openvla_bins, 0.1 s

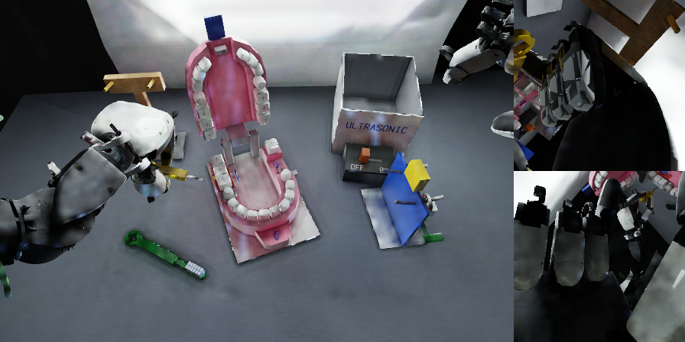R 248 -82 355, -37 42 82, 69 72 -6, 54, tips 38 111 71, 39 34 79, 25 72 4, 39 72 -9, 54 69 -26. L -152 2 531, 52 40 75, 10 -91 41, 14, tips 32 -89 67, 31 -50 67, 17 -69 6, 32 -69 -7, 46 -70 -20. Camera 485, -5 -59 -81

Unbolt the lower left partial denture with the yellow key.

128 128 128 128 128 128 150 128 128 128 128 128 128 128 128 128 128 128 128 128 128 128 128 125 127 136 129 140 0 128 128 128 128 128 128 128 128 128 128 128 128 128 128 128
